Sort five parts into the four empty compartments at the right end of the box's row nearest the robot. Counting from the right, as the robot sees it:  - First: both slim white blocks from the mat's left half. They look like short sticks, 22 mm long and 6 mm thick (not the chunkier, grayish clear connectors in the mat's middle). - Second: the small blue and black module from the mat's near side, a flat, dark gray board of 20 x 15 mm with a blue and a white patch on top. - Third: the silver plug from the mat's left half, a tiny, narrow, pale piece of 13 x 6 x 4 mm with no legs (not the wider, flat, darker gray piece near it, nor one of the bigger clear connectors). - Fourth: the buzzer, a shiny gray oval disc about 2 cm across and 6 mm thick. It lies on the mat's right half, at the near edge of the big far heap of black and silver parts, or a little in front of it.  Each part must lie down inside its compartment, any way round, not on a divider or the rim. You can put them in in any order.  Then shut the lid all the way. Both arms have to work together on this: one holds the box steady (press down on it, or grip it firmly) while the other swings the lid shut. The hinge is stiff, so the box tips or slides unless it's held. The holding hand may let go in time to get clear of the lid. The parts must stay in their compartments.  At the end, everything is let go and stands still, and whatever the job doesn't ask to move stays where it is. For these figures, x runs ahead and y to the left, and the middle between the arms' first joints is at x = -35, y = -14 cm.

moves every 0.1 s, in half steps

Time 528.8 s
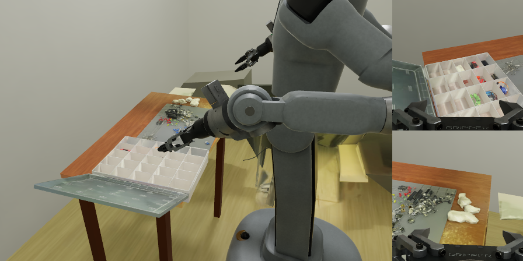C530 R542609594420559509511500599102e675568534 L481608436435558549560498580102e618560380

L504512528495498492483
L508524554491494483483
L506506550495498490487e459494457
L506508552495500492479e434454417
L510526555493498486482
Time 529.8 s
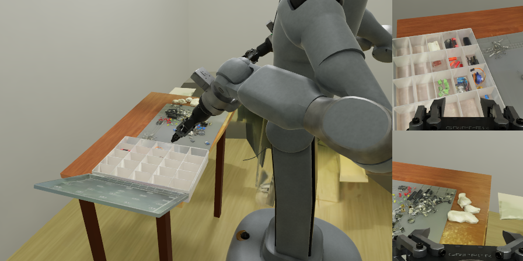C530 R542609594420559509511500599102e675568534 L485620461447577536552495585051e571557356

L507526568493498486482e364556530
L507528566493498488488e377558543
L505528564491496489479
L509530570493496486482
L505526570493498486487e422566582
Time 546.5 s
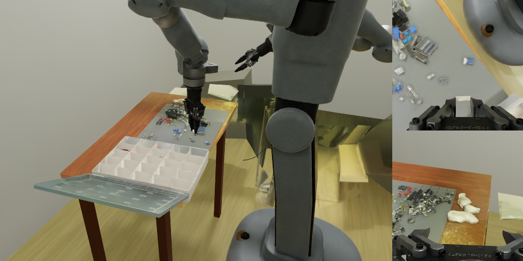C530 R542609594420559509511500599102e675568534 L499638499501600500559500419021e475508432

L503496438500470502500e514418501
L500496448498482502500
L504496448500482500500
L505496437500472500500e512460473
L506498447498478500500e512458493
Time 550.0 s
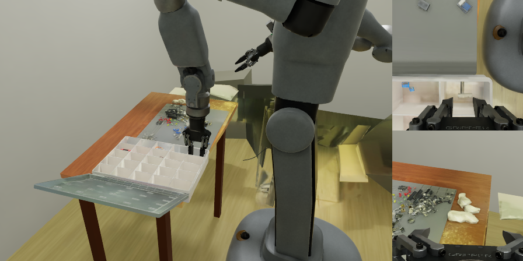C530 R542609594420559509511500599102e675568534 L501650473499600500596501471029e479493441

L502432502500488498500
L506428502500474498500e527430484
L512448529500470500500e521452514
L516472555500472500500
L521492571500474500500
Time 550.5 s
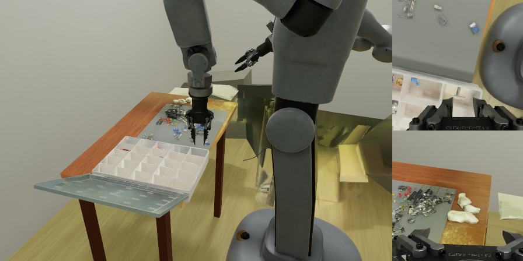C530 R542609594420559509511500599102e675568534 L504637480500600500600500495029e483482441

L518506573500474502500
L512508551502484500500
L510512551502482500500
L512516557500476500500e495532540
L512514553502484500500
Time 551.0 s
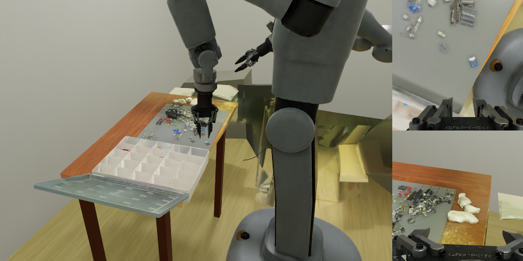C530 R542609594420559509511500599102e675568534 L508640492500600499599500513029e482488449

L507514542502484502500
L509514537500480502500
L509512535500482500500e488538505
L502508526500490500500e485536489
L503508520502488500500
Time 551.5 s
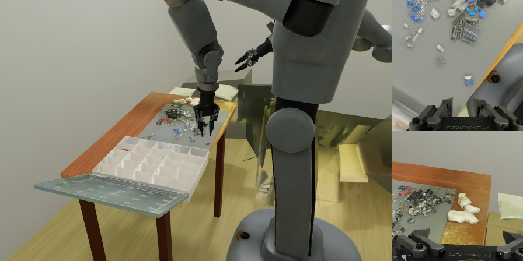C530 R542609594420559509511500599102e675568534 L510642501499600500596501528029e480496452

L505506520502484500500
L503506516500486500500
L501506516500488500500e491530489
L501504514500490500500e487534481
L505504512502484498500
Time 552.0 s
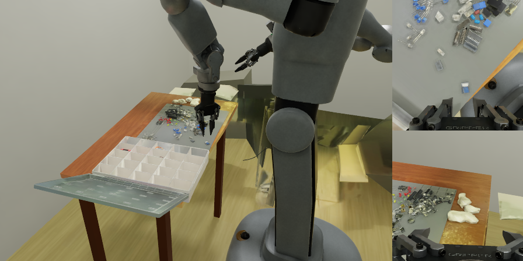C530 R542609594420559509511500599102e675568534 L511643504500600500592500540029e478501451

L503504516502478500500
L501506512500480500500
L501504508500492500500e491532481
L498502504e490528479
hold
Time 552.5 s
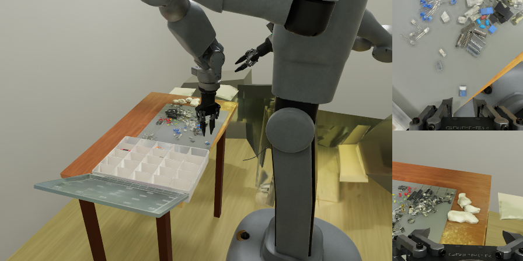C530 R542609594420559509511500599102e675568534 L511644505500600500587500549029e477506449

hold
hold
hold
L500524502
L500548502
L502548498e493560492
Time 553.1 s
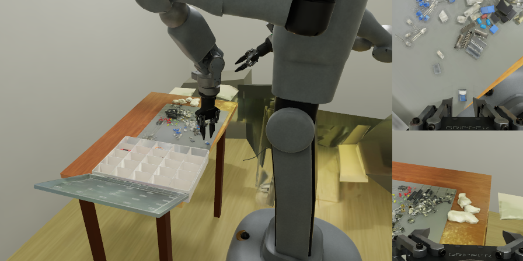C530 R542609594420559509511500599102e675568534 L511649506500600500588500548029e477509450

L500536500e493554483
L500522502
L500512502
L500506500500500500494
L502504500500500500494
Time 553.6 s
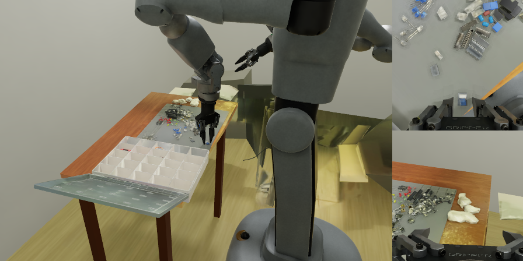C530 R542609594420559509511500599102e675568534 L511654506500600500587500549026e476517448

L500502500500500500488
L498502498500498500488
L498502498500498500489
L500502498500500500491
L500502498500500500493
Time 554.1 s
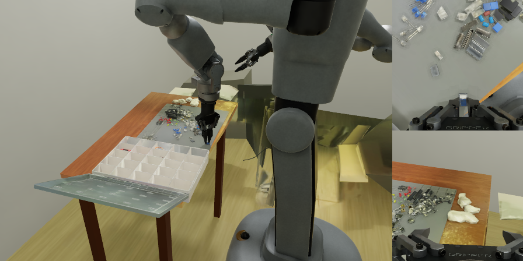C530 R542609594420559509511500599102e675568534 L511654506500600500587500549013e476517448

L500502498500500500493
L500502498500500500495
L500502498500500500495
L500478498500500500504
L500454498
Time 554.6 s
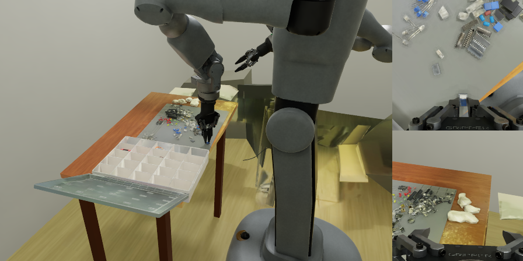C530 R542609594420559509511500599102e675568534 L511651506500600500587500549013e476515447

L502426502e497466466
L504414502e499462460
L506444504
L502482504
L504500498
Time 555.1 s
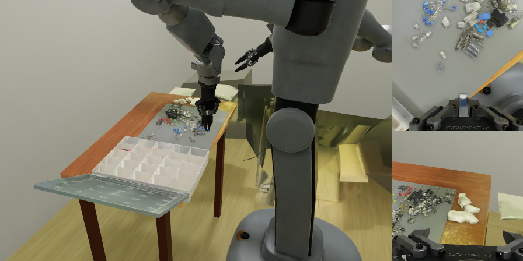C530 R542609594420559509511500599102e675568534 L511639506500600500587500549013e476509441

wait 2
L494498470500508500500
L486496441500518500500
L491496455498512498500
L495496458498508498500
L486494445500510500500e507460463
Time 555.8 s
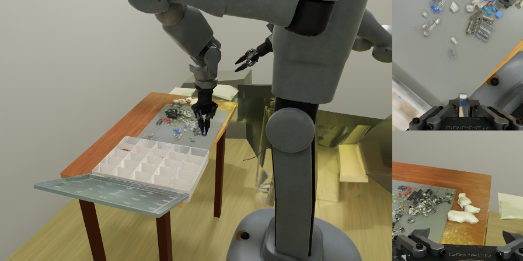C530 R542609594420559509511500599102e675568534 L507639495500600500592500540013e476506432

L482496427500512500500e511450455
L490494453500510500500
L492496450500508498500
L486494441500512500500e513462463
L482496427500512500500e517452463
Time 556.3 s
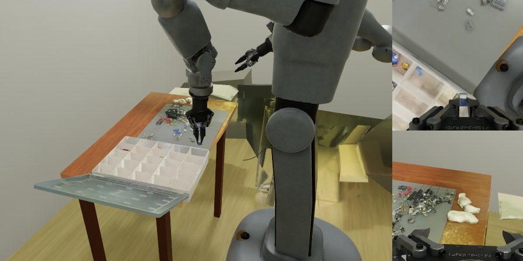C530 R542609594420559509511500599102e675568534 L503638480499600500595501530013e478497422

L491496455500508500500
L490496451498510498500
L486494441500516498500e518462471
L486496445500510500500e517454489
L493518464500514500500
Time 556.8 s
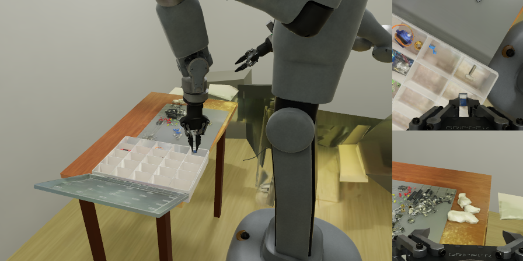C530 R542609594420559509511500599102e675568534 L499638467499600500598501519013e482489417

L496538476500520500500
L499528484498510498500e493494545
L500526496500510498500e493488565
L494530502500516502500
L498530496498512500500
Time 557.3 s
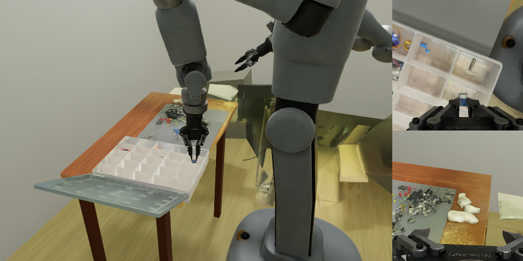C530 R542609594420559509511500599102e675568534 L499645465500600500600500507013e480490425

L500524500
L498522500e497504538
L498520500e497500542
L498514498
L500512498
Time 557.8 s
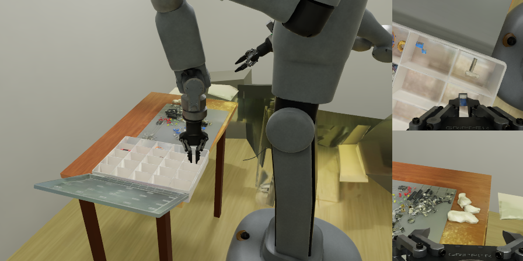C530 R542609594420559509511500599102e675568534 L499651465500600500600500505013e479492432

L500510500
L498512502e500504520
L498512502e498504522
L500508500
L500504500500500500514
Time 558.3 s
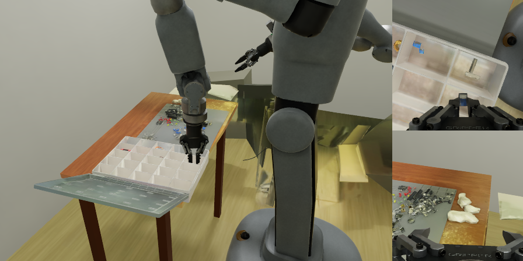C530 R542609594420559509511500599102e675568534 L499653465500600500600500505013e478494435

L498502500500500500508
L498500500500500500505
hold
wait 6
L500474500
L500448500
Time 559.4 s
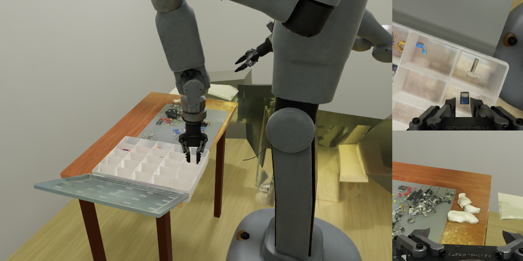C530 R542609594420559509511500599102e675568534 L498652465500600500600500504021e479492435

L504432502500484500500
L506428500500468500500
L502448530500466500500
L500470558500466500500
L495488544502482502500e505490534
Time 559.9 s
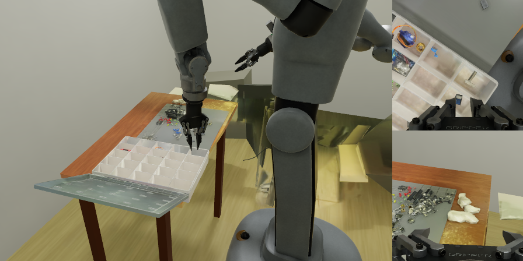C530 R542609594420559509511500599102e675568534 L499638471500600500595500530021e483482431

L493498545502482502500e501496540
L494500559500472500500
L492500553500480502500
L492504553500480502500
L495506563500472500500
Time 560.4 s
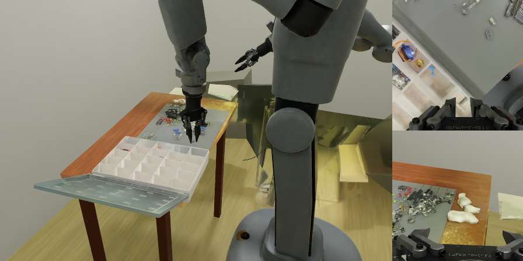C530 R542609594420559509511500599102e675568534 L498638484500600500587500550021e482484440

L492504555500480500500
L492506553500478500500e484540501
L495512561500472500500e478558498
L496510550502478500500
L494512553502478502500
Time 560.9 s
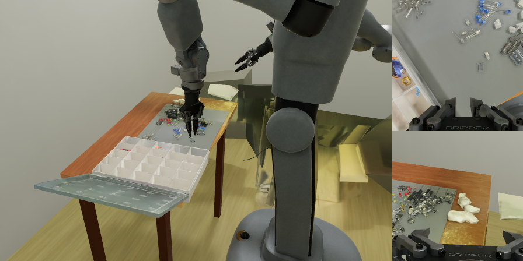C530 R542609594420559509511500599102e675568534 L497640498500600500574500567021e479493443

L494514557500474500500e484562503
L496512550500480500500e481570487
L495510542500478500500
L499508538500476500500
L497508534500480500500e486578471
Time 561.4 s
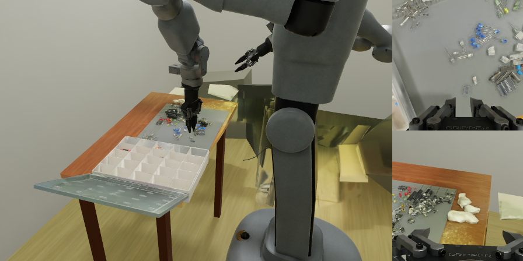C530 R542609594420559509511500599102e675568534 L496642509499600499560501580021e476506443

L500508522500484498500e489570467
L500506520502484498500
L497502518502482500500
L499504512500484500500e498556478
L503504512500486498500e500554480
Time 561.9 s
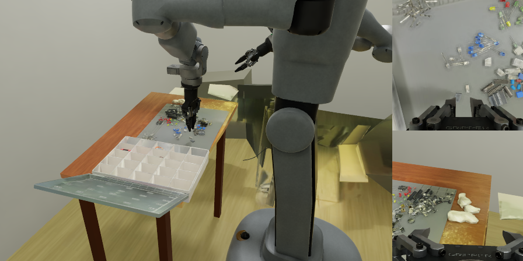C530 R542609594420559509511500599102e675568534 L495643513499600500549500587021e475519438

L501504510500488498500
L499502510500480500500
L499502508500472500500e505556482
L502504506500478498500e506558477
L500502504500490500500
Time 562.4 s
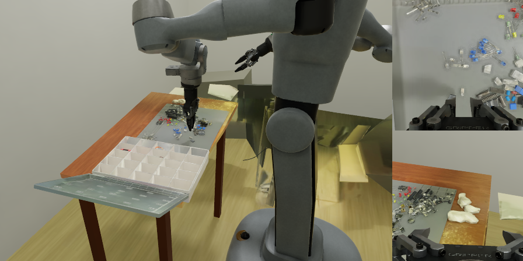C530 R542609594420559509511500599102e675568534 L495644516500600500533500594021e476531434

hold
hold
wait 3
L502524498500502498500
L502548500500506498500
L502550498498508500500e514564493
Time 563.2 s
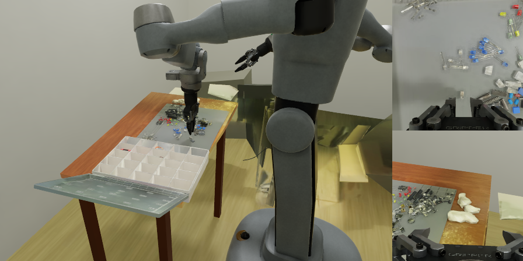C530 R542609594420559509511500599102e675568534 L495650516499600500535500594021e476535435

L500536500500506500500e515568485
L502522500
L496514500
L498506502500500500494
L500504500500500500494e506516496
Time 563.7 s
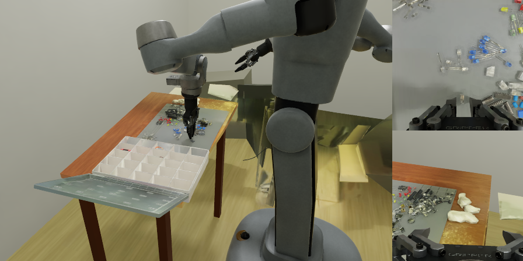C530 R542609594420559509511500599102e675568534 L495654516500600500537500593018e478543433

L500502500500500500490e506516494
L500502498500500500491
L498502496498500500493
L498502496498500500495
hold
